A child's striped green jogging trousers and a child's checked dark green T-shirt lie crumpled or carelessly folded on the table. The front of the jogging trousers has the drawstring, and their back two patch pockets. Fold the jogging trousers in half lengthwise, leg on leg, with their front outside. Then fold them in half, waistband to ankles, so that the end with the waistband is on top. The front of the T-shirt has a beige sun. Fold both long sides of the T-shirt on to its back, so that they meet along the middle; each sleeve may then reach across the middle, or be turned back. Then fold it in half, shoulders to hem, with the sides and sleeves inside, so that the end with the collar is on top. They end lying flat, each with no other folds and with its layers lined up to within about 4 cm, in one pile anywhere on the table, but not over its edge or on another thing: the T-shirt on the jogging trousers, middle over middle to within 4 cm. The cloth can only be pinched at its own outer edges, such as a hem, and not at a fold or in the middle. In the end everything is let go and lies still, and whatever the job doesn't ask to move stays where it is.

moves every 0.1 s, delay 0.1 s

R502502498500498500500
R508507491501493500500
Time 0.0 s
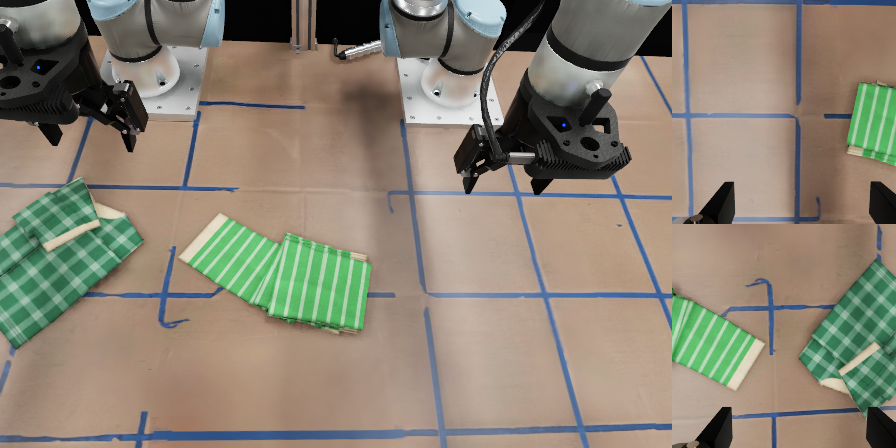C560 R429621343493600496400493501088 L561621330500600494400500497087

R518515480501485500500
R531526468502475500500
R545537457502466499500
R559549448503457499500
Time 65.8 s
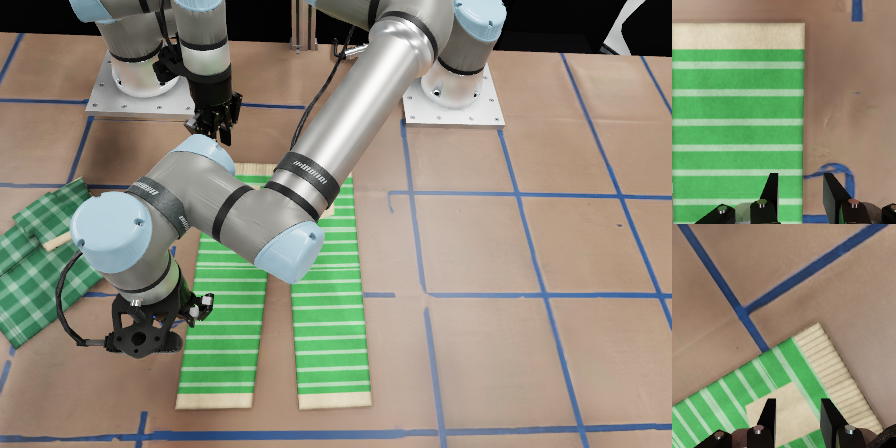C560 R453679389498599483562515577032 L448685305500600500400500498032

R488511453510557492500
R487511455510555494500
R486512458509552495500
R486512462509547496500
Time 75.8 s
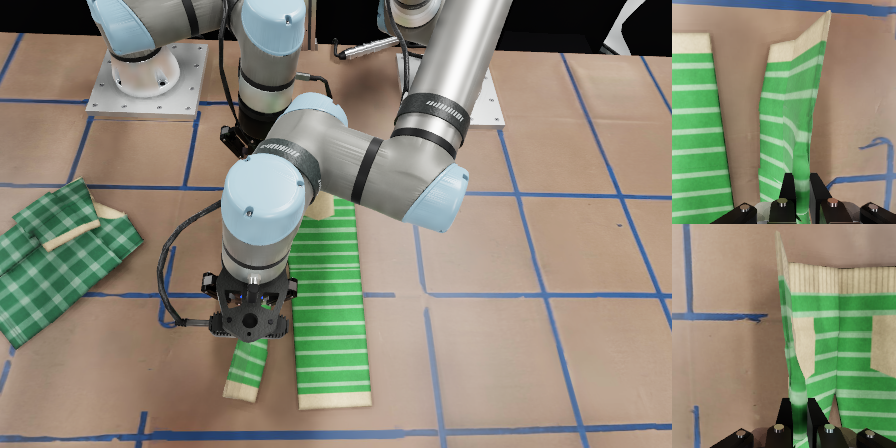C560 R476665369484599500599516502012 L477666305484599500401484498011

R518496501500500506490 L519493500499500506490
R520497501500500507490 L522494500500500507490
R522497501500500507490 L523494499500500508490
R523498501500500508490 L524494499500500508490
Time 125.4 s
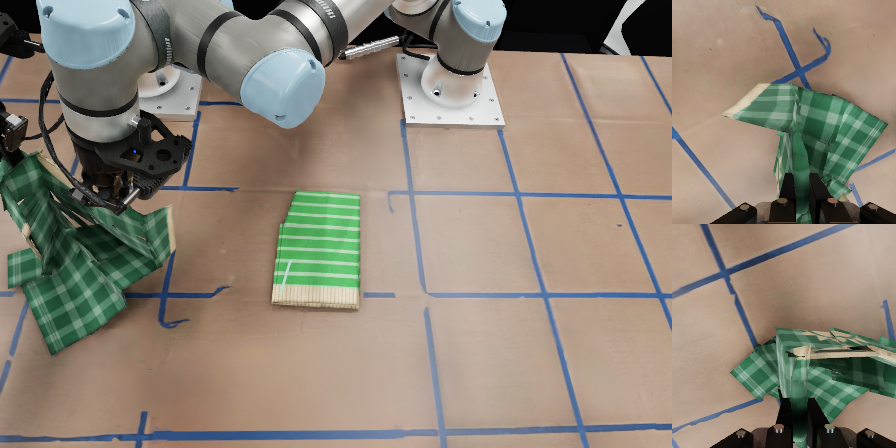C560 R387641352499599484593495464012 L429643336475597499459488410011

R504485485498512497490 L510485488497495502490
R504485483498512497490 L511484487497495503490
R504487485498511497490 L510486488497495502490
R504487484498511497490 L511486488497495502490
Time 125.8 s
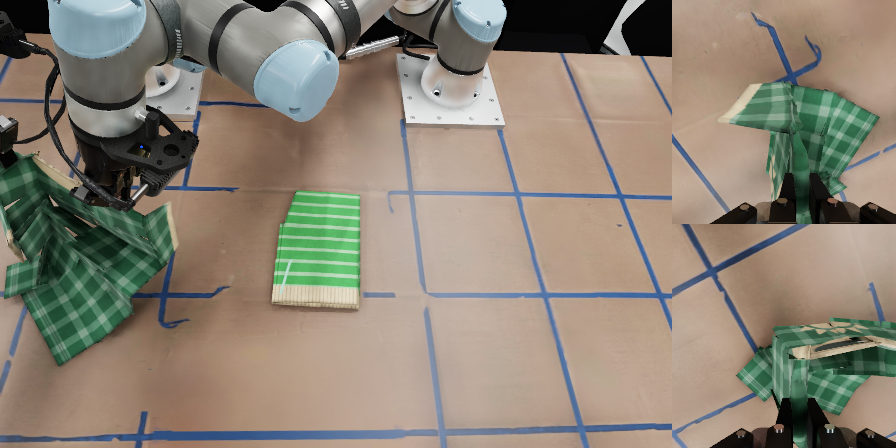C560 R388638349500598483590492457012 L431640333473596496462485409011

R504486484498511497490 L511486488497495502490
R504485483498511497490 L511486487497495502490
R504485483497511497490 L512485487497494501490
R504486484497511498490 L511486487497495501490
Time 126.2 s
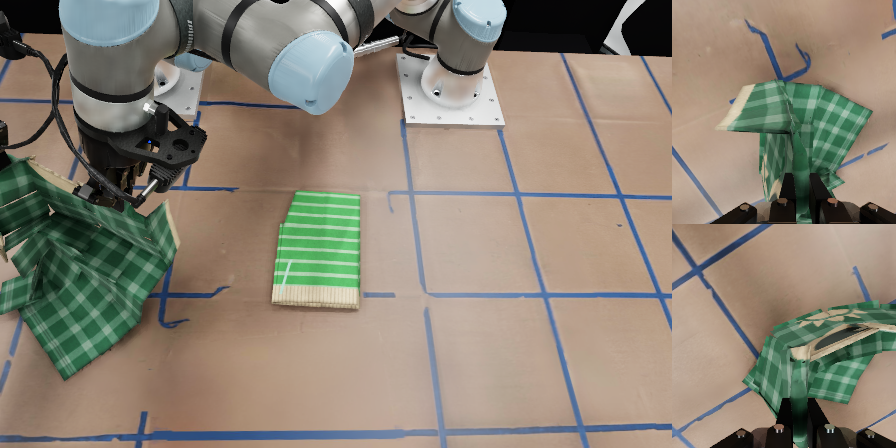C560 R389634344501598480585489448012 L434635330471595492467482407011

R504486483497511497490 L511486487497495501490
R504486483497511497490 L511486487497495501490
R505485482497511497490 L511486487496495501490
R505485481497512497490 L512485486496494501490
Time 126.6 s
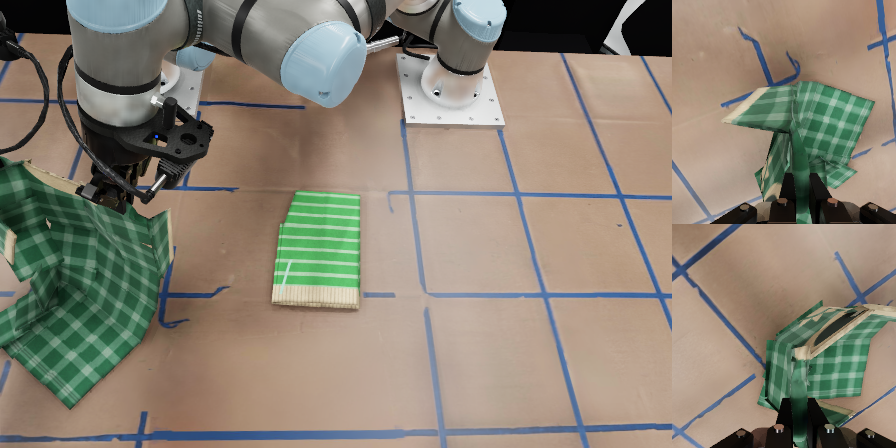C560 R390631341501598478580486441012 L436632327471595489470480407011

R505486482497511497490 L511486487496495501490
R505486482497511497490 L511486486497495501490
R505486481496511497490 L512486486497495501490
R505485481496511497490 L512486486497495501490
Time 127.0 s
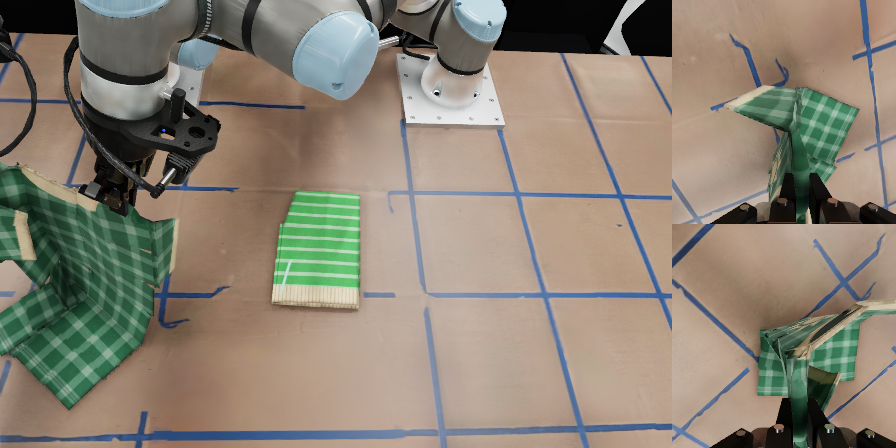C560 R391627337501597476574483435012 L438628324470594484474476406011

R505485480496511497490 L512485485496494501490
R505485480496511497490 L512484485496494501490
R505486480497511497490 L512484485496494501490
R505486480497511497490 L512485486496495501490
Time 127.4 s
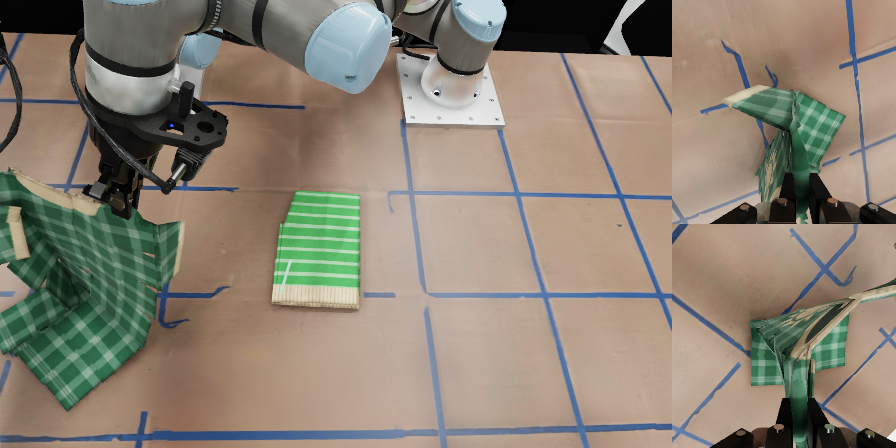C560 R392624332501596472567479429012 L441625321470593480479473406011

R505486480497511497490 L512485486497495501490
R505486480497511496490 L512485485497495501490
R505485480496511496490 L512486485497495501490
R504489484497509497490 L509488488497496501490
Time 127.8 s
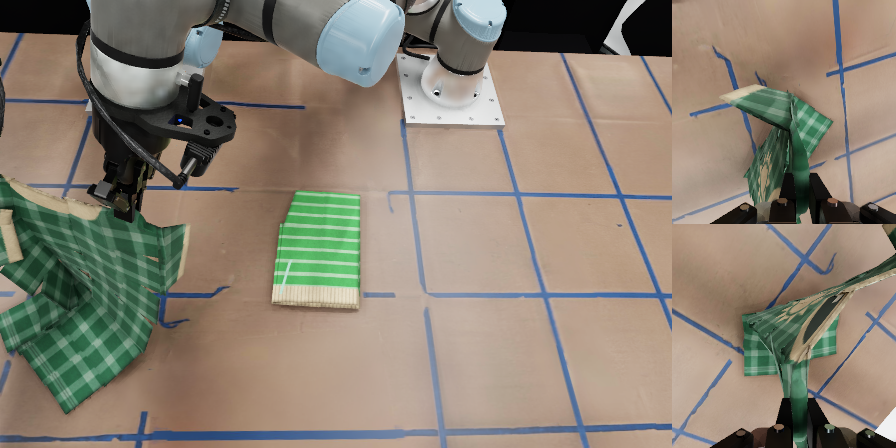C560 R393620327501595470559475423012 L444621317470592476483470406011

R504489484497508497490 L509488488497496501490
R504489484497508497490 L509488488497496501490
R505488482497509497490 L510487487497496502490
R505487481497510496490 L511486486496495502490
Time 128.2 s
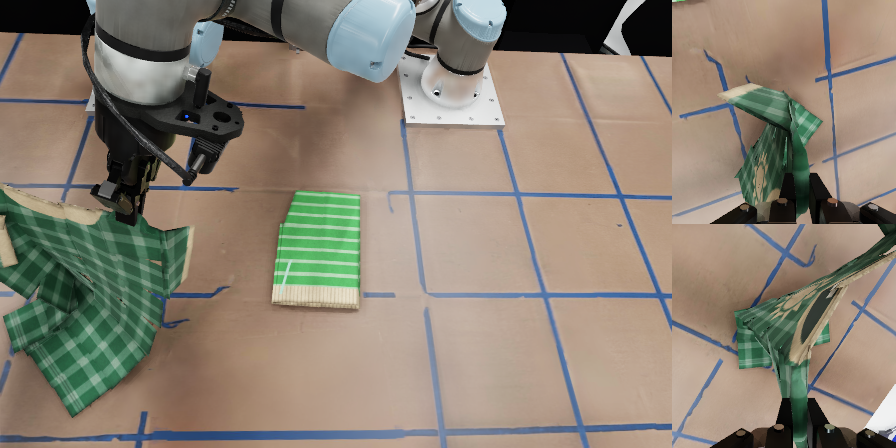C560 R394617323501594467552471420012 L446618314470592473486468406011

R505486480497510496490 L511485485496495502490
R505489483497509497490 L510488487497496501490
R505489483497508497490 L510489487497496501490
R505489482497509497490 L510489487497496501490
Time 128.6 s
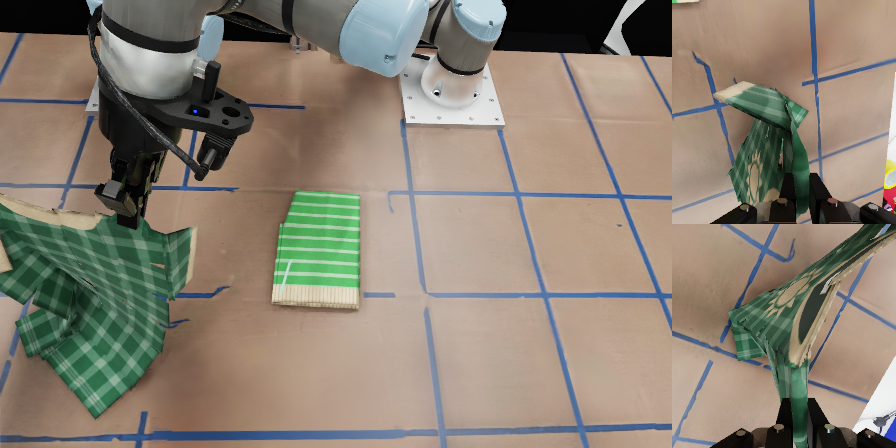C560 R395614320501594465546468417012 L448615312470590469490465407011

R505488481497509496490 L511486486497496501490
R505487480497509496490 L511486486497495502490
R505487480497510496490 L511485485497495502490
R505489482497508496490 L510487487497496502490
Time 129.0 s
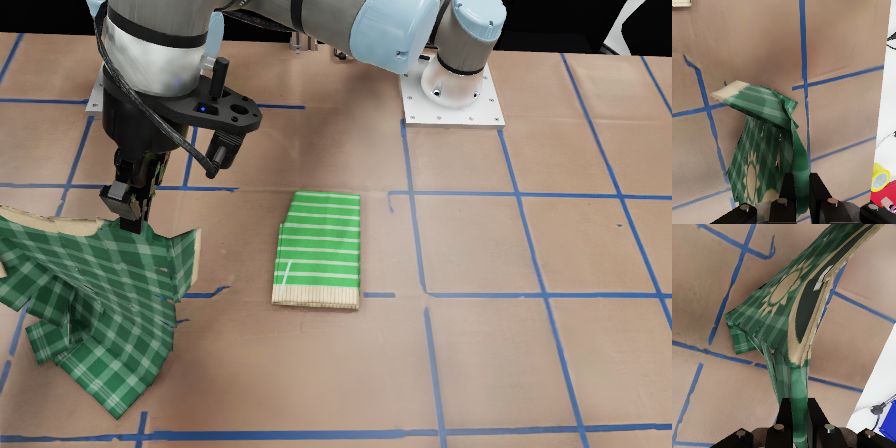C560 R397611315501593463538465415012 L450612309470589466493463407011

R505489482497509496490 L510487487497496501490
R505489481497508496490 L510487486497496501490
R506488481497509496490 L511487486497496501490
R506488480497509496490 L511486485497496502490
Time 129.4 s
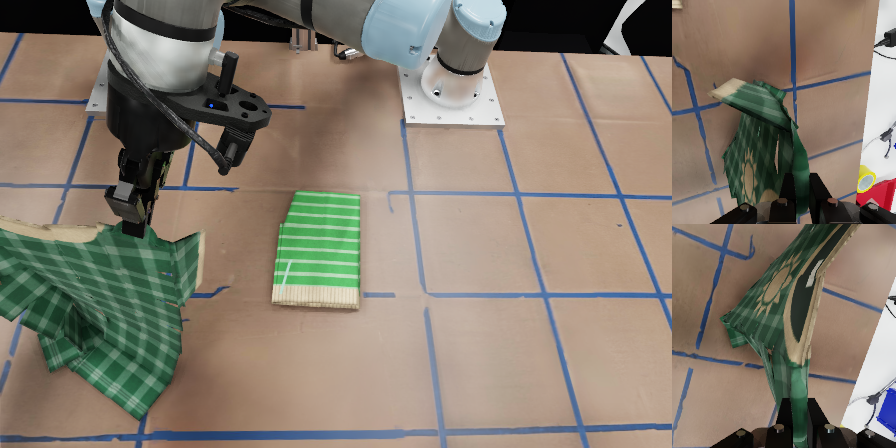C560 R398608311501592460531462413012 L453609306470588463497461408011

R506487479497509496490 L512486485497495502490
R505488481497509496490 L511487486497496502490
R505488481497509496490 L511487486497496502490
R505489481498509496490 L511487486497496502490
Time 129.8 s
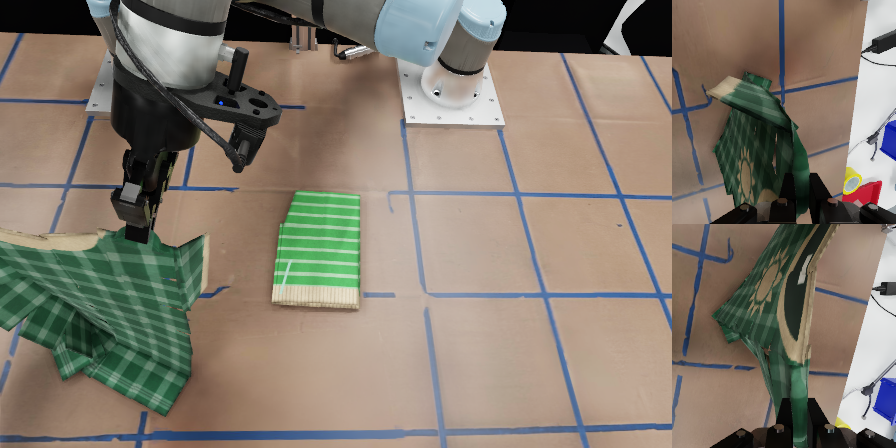C560 R399605307501591458523459412012 L455606302470587460500458409011

R506488480498509496490 L511486485497496502490
R506488479497509496490 L511486485497496502490
R506488479497509496490 L511486485497495502490
R506489480497508496490 L511487485497496501490
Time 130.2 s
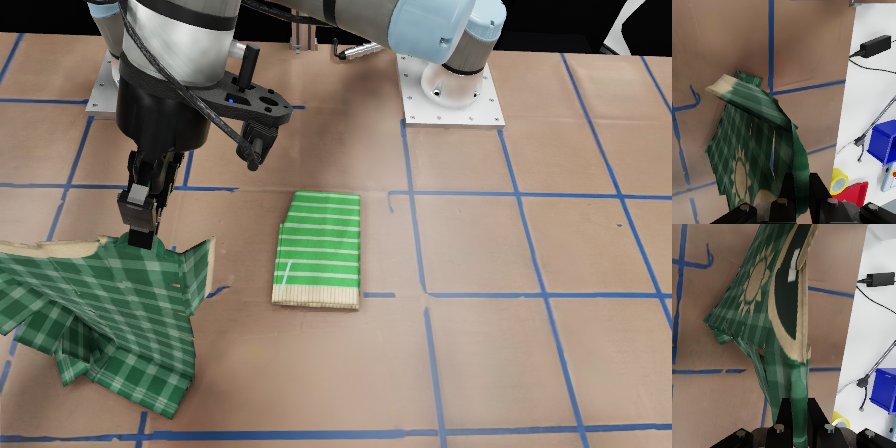C560 R401601302501590456515456411012 L457602299470585457504456410011

R506489480497508496490 L511487485497496501490
R506489480497507496490 L511487485497496501490
R506488479497507496490 L511487484497496501490
R506488479497507496490 L511488484497496502490
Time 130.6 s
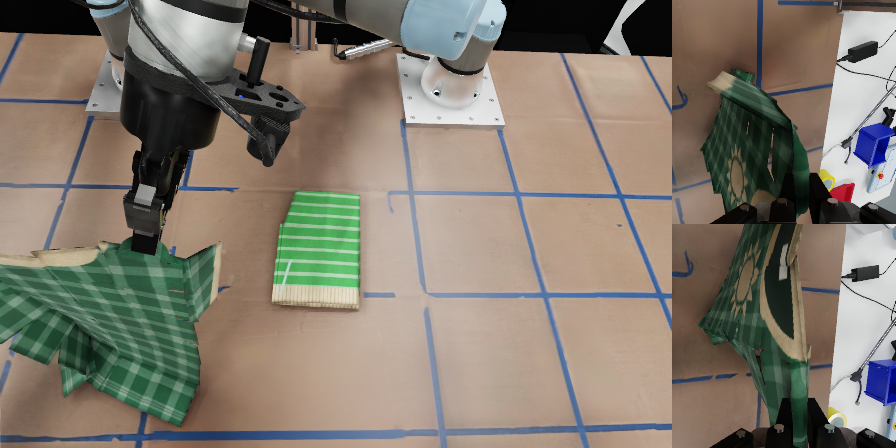C560 R402598297501588453507453412012 L460598295470583454508454412011

R507488479497507496490 L511488483497496502490
R507488479497508496490 L511489483497496502490
R505491483498506497490 L508492486497497501490
R505491483498505497490 L508492486497498501490
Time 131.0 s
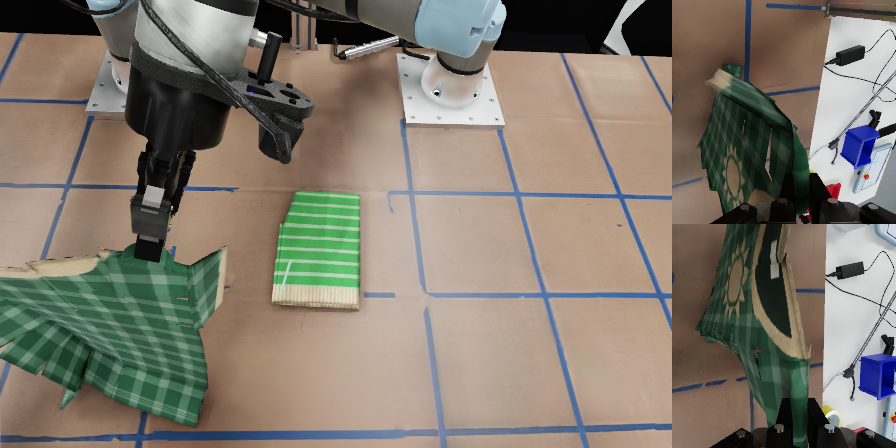C560 R404595293501587451501451413012 L462595292470582451511452413011

R506491483498504497490 L508492486497498501490
R507490482498504498490 L509491484497498501490
R508489481497504498490 L510490483497498501490
R508488480497504498490 L510489482498498500490
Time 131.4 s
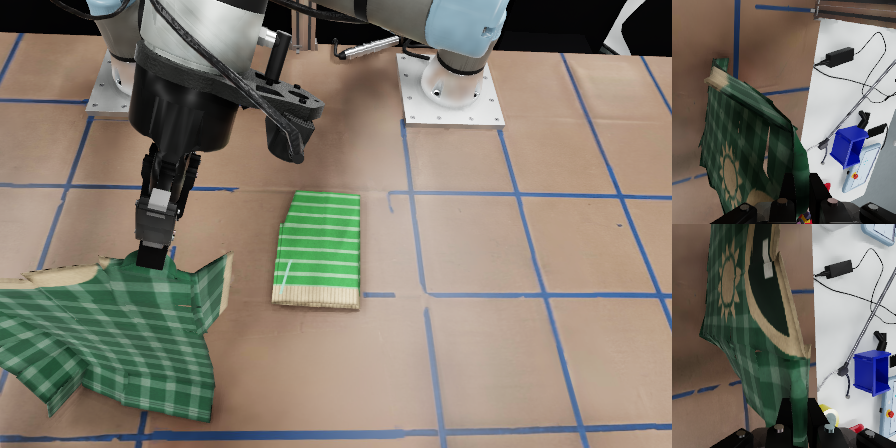C560 R405593289502586450496450414012 L464593289470580448513450415011

R508488479497504498490 L510489482498498500490
R507489480497503498490 L509490483498498500490
R508489480497503498490 L509490482498499500490
R508489481497502498490 L509490482497499500490
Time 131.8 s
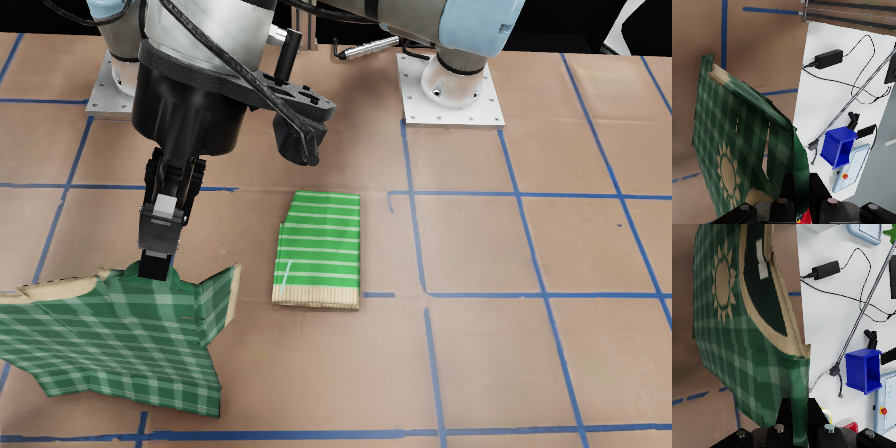C560 R408589284501585447493447415012 L467589285471579446514448416011

R508489480497502498490 L510490481
R509488480497502499490 L510490481497499500490
R509488480497502499490 L510489481
R508489482498502499490 L509491483498499501490
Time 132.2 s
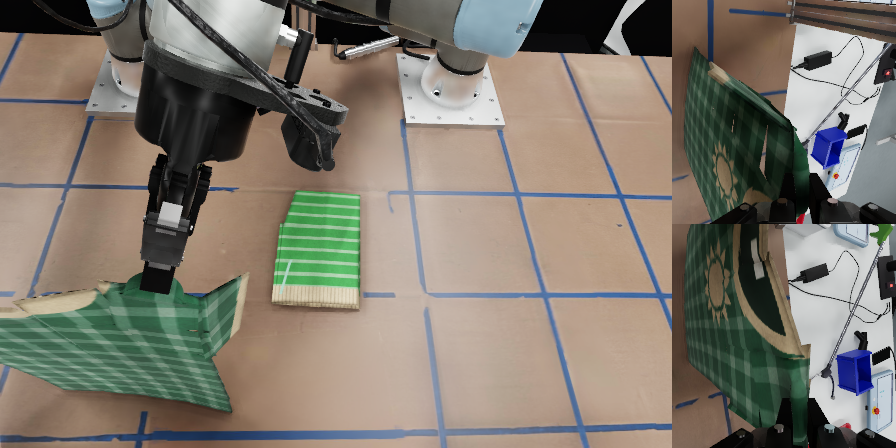C560 R409587280502584445491446417012 L469586281471577444515446417011

R508490482498502499490 L508491483498499501490
R508490482498502499490 L508491483498499501490
R506493486 L506494487
R504496490 L505497490
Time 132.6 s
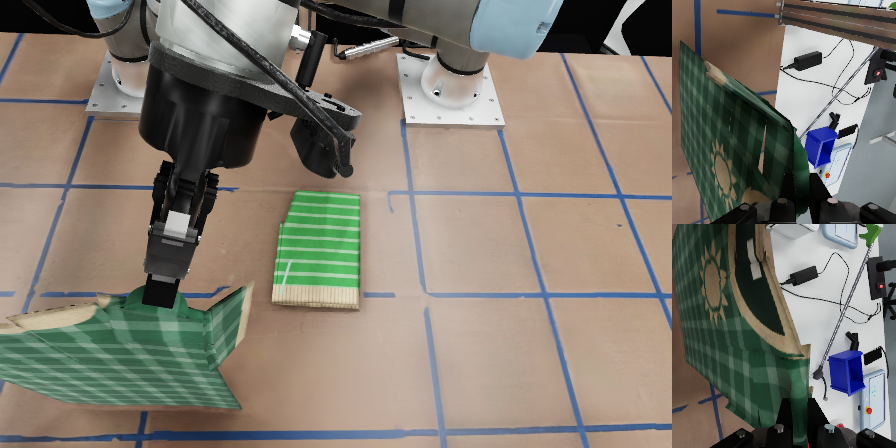C560 R411584275502582443489444418012 L471583277471576442516444419011

R502498494 L503500494
R501500497 L502501496
R500501498 L501502498
R500502499 L500503498
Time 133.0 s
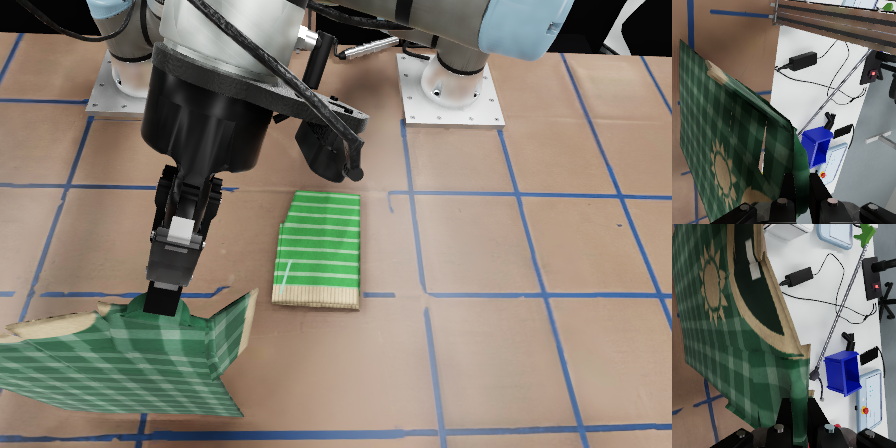C560 R412583274501582443488443418012 L472582275471575441516443419011

R500502499 L500503499
L500502499
hold
hold
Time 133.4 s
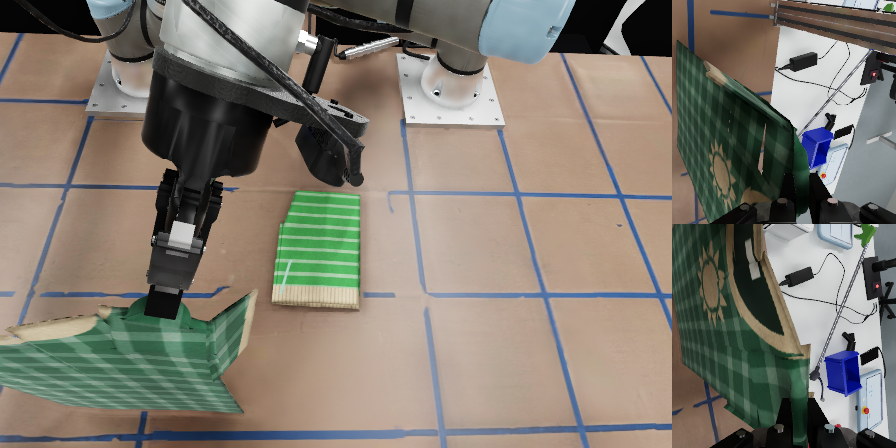C560 R412583273501582443488444418012 L472583275471576441516444419011

hold
hold
hold
hold
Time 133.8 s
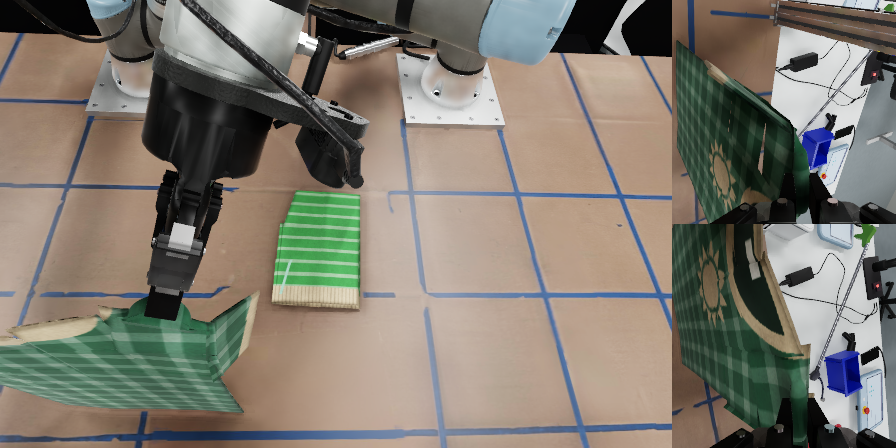C560 R412583273501582443488444418012 L472583275471576441516444419011

hold
hold
hold
hold
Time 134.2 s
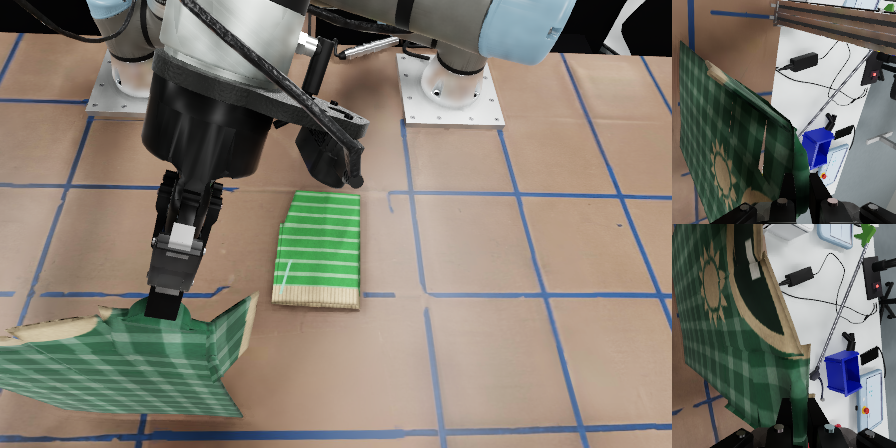C560 R412583273501582443488444418012 L472583275471576441516444419011

hold
hold
hold
hold
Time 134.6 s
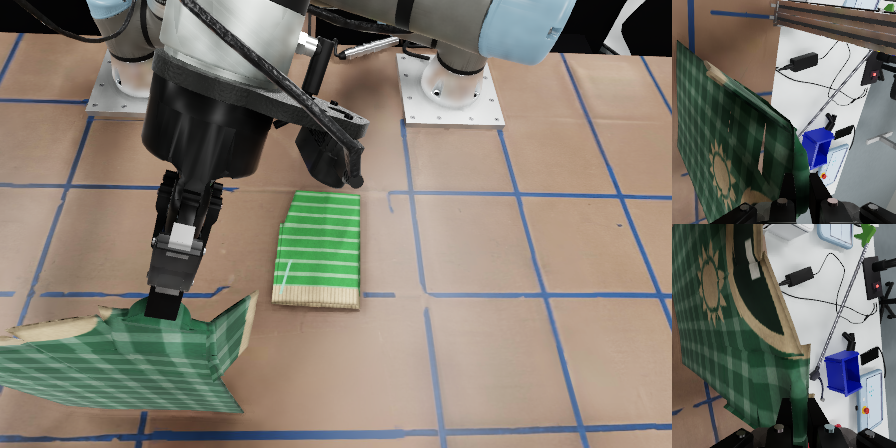C560 R412583273501582443488444418012 L472583275471576441516444419011

hold
hold
hold
hold
hold
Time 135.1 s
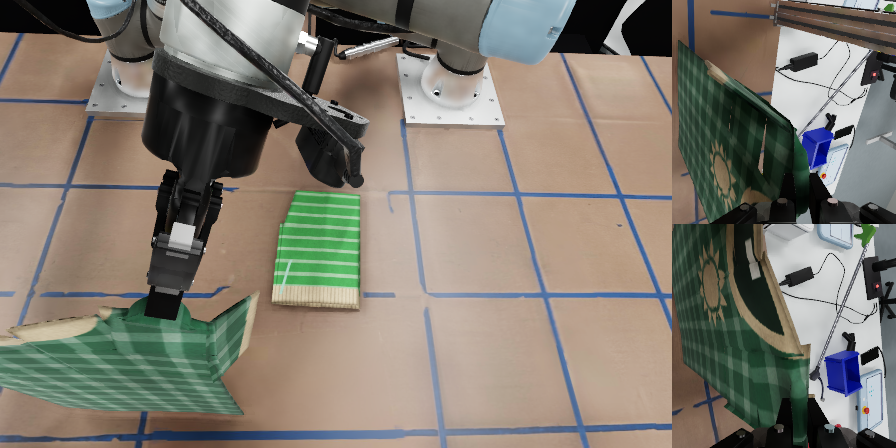C560 R412583273501582443488444418012 L472583275471576441516444419011

hold
hold
hold
hold
hold
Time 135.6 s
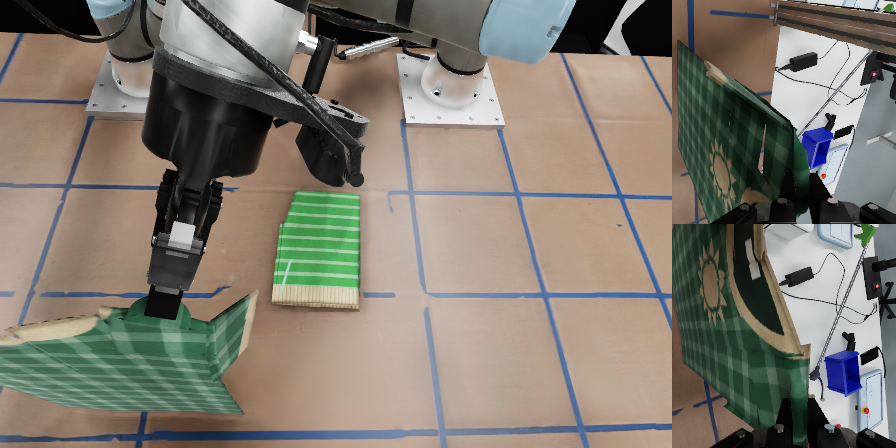C560 R412583273501582443488444418012 L472583275471576441516444419011

hold
hold
hold
hold
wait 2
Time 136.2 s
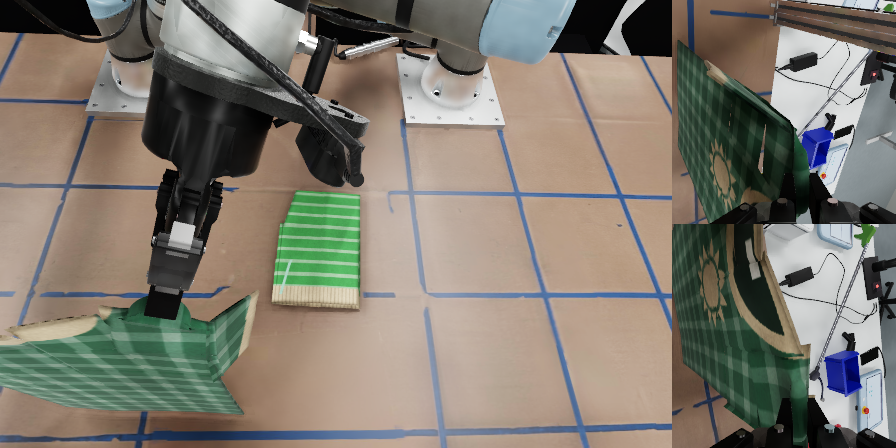C560 R412583273501582443488444418012 L472583275471576441516444419011

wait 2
R499503504 L500504505
R499507509 L500508509
R499510513 L499511514
R499512516 L499512517
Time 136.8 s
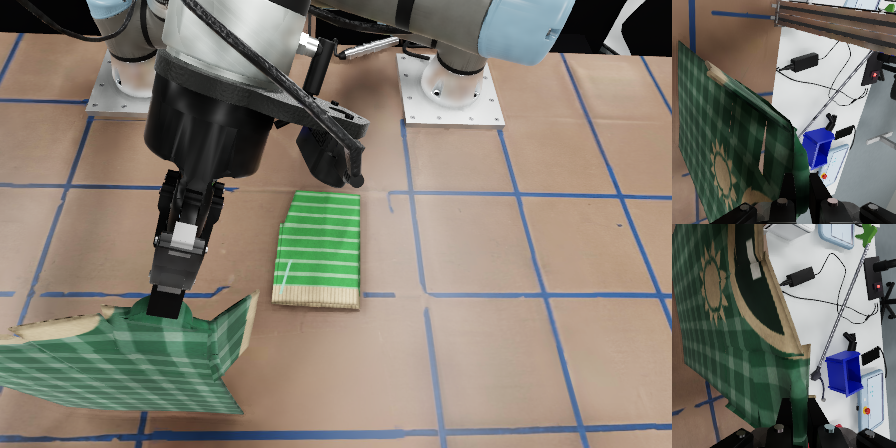C560 R412584274501582443488444418012 L472584276471576441516444419011

R499514518 L499513519
R499515519 L499514519
R499515519 L499514520
R499512516 L499512516
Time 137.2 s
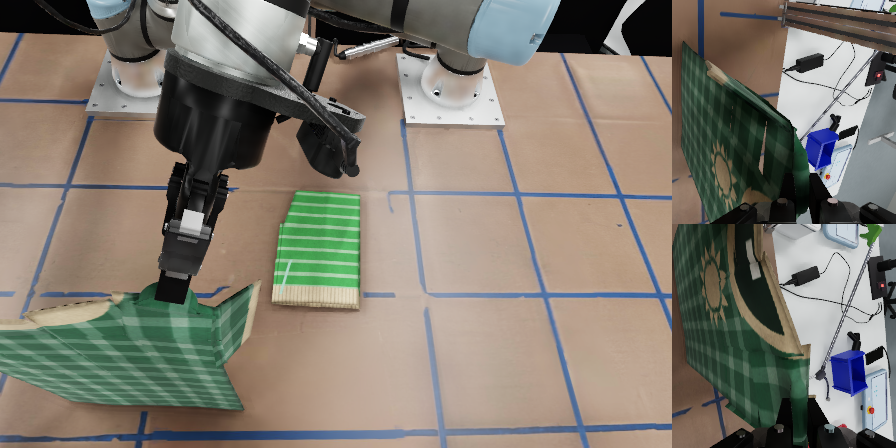C560 R412587278501582443488444418012 L472587280471576441516444419011

R499512516 L499512516499501499490
R499512516 L499512517
R499513517499499500490 L499513518
R499514518 L499514519
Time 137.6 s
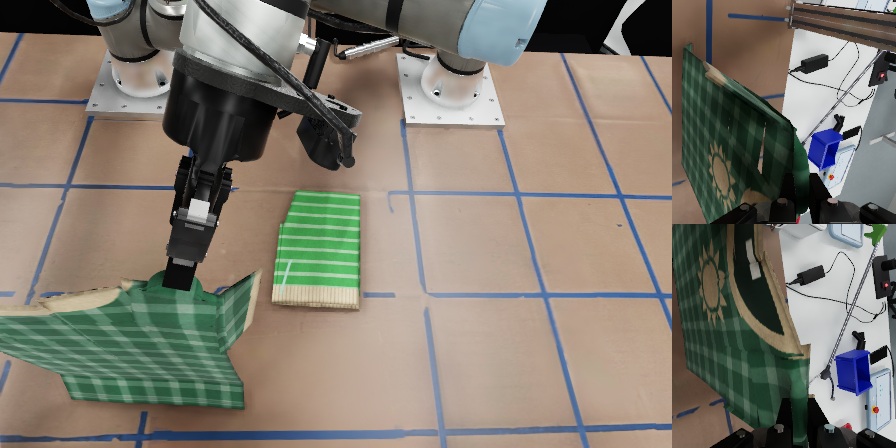C560 R412590282501582443488444418012 L472590284471576441516443419011

R499515519 L499515520
R499515519 L499515520
R499515519 L499515520
R499511515 L499511516
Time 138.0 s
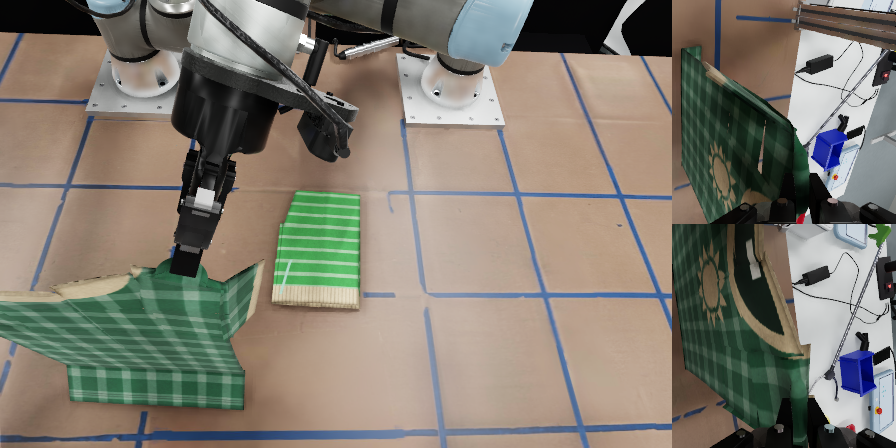C560 R412594288502582443489443418012 L471594289471575441515443419011

R499512515 L499511516
R499512515 L499511516
R499513517 L499513517
R499514518 L499514518
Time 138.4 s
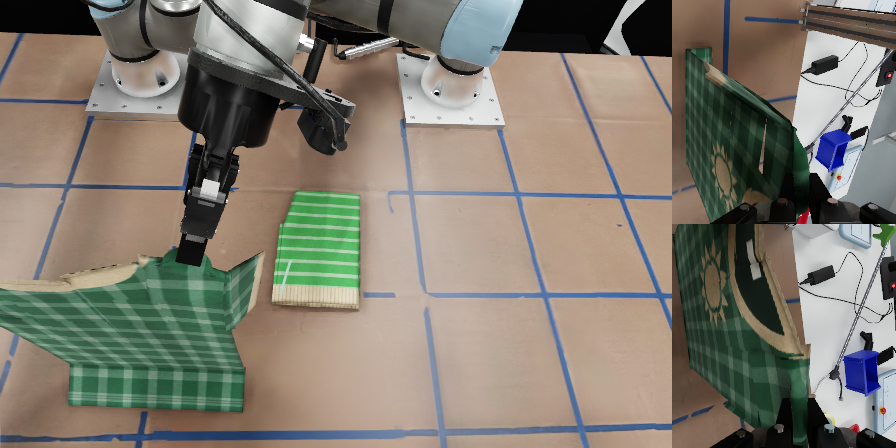C560 R412597291502582443489443418012 L471597293471575441515443419011

R499515519 L499514519
R499515519 L500515520
R499515519 L500515520
R499511515 L500511516
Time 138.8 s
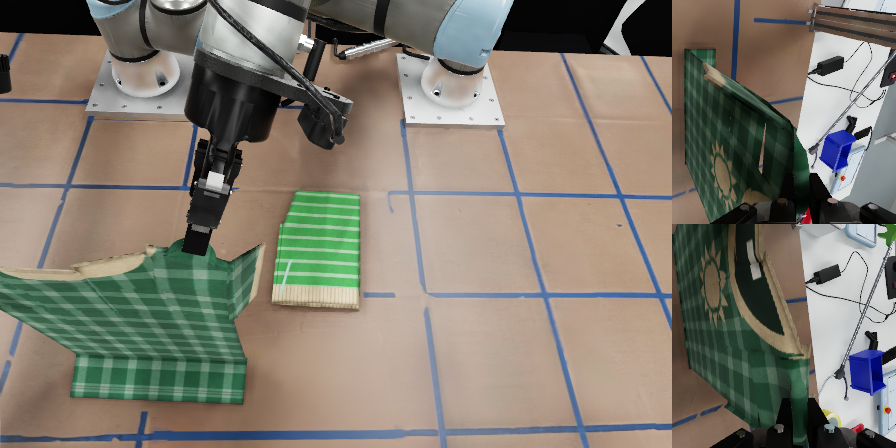C560 R412600296502582443489443418012 L471601297471575441515443419011

R499511515 L499511516
R499512515 L499511516
R499513517 L499513517
R499514518500499501490 L499514518
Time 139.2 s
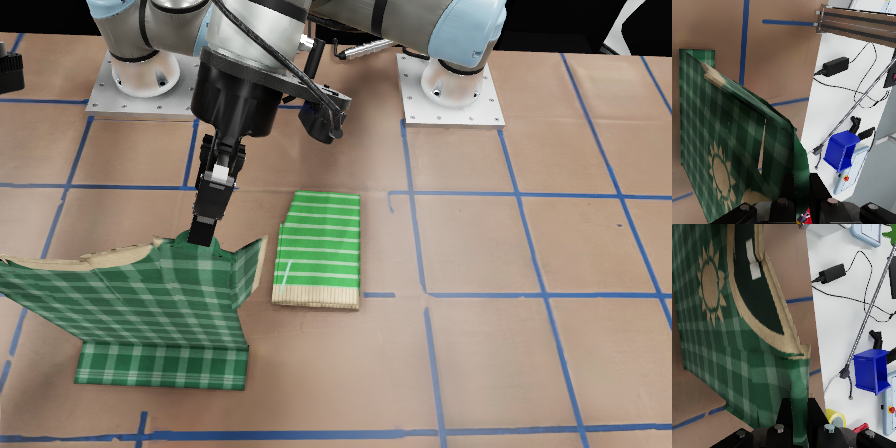C560 R412603299502582443489443419012 L471603300471575441515443419011

R499515519 L499515519
R499515519 L499515520
R499515519 L499515520501501499490
R499512515 L499511516
